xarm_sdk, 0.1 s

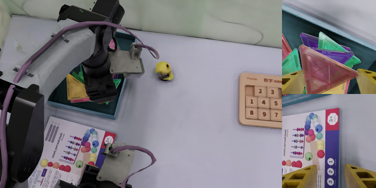R 154 92 59, 53 22 -82, -11 -94 -32, 33. L 366 125 46, -1 -3 -100, -95 -32 2, 62. Camera 56 -2 817, 35 4 -94, 11 -99 0
right.set_servo_cartesian([153.9, 91.8, 58.7, -158.4, -28.4, -17.5])
right.set_gripper_position(300)
left.set_servo_cartesian([366.2, 125.3, 45.5, 178.9, -1.3, -71.4])
left.set_gripper_position(555)

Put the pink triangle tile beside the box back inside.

right.set_servo_cartesian([153.9, 91.8, 58.8, -158.3, -28.4, -17.6])
right.set_gripper_position(305)
left.set_servo_cartesian([366.9, 125.3, 43.4, 179.4, -1.4, -71.3])
left.set_gripper_position(534)
